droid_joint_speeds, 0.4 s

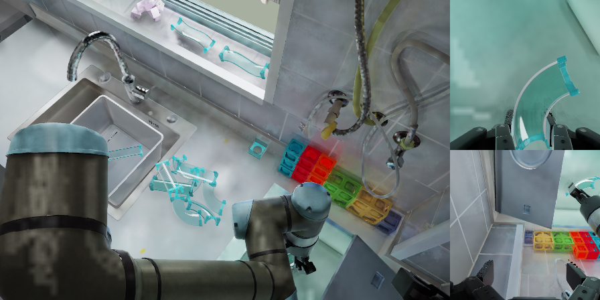R joints 44 -126 109 -96 -71 -42, 377 -285 628, 48 -3 -87, 1 100 -3, 88. L joints 43 -74 118 -135 -102 -14, 399 -108 244, -14 -14 -98, 53 82 -19, 39. Camera 166 -47 1156, 39 27 -88, 56 -83 0

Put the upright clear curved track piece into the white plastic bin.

[0.00, 0.00, 0.00, 0.00, 0.00, 0.00, 0.00, 0.00, 0.02, 0.00, -0.02, 0.01, 0.00, 0.39]
